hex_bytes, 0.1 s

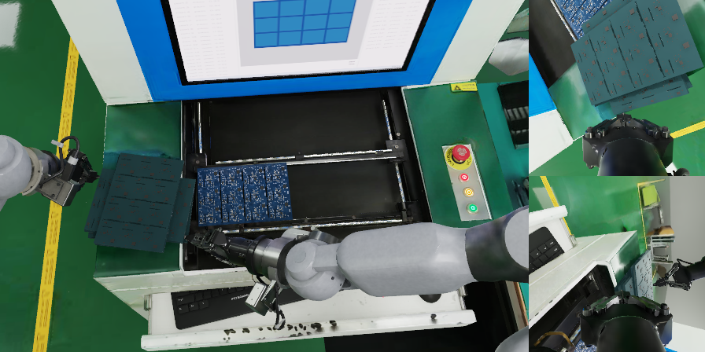R -151 940 304, -79 50 35, -46 -87 20, 0. L -345 936 436, 19 91 37, -45 41 -79, 0. Camera 958, 0 91 42, 100 0 0

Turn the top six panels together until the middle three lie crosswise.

82180680A800800800FE580A7D080C7F6802805FFF
